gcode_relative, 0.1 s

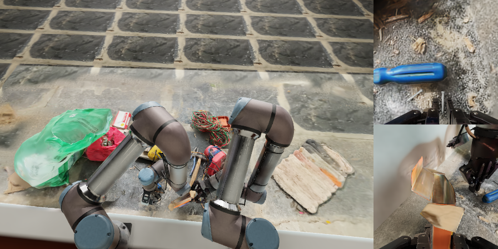R 243 -52 91, -29 71 -64, 93 37 0, 27. L 283 170 22, 0 0 -100, -69 -72 0, 14. Camera -93 -15 1308, 57 -1 -82, 1 -100 2

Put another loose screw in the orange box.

T1 G91 G1 X0.0 Y0.0 Z0.0 A0.0 B0.0 C0.0 S0.0
T2 G91 G1 X0.0 Y0.0 Z-0.8 A0.0 B0.0 C0.0 S14.3
